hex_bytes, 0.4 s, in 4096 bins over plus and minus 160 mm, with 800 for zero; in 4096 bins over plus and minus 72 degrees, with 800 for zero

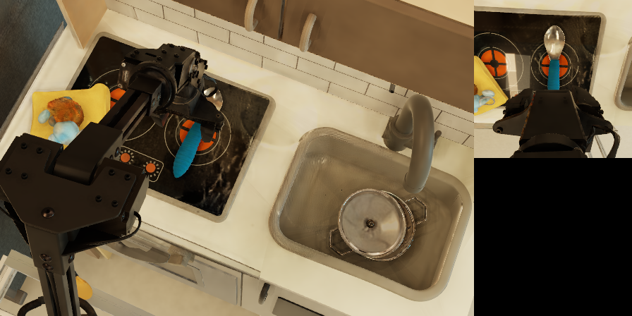R -64 837 333, 0 100 -2, 94 -1 -35, 51. Camera 989, 0 95 32, 100 0 0

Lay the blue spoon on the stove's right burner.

done
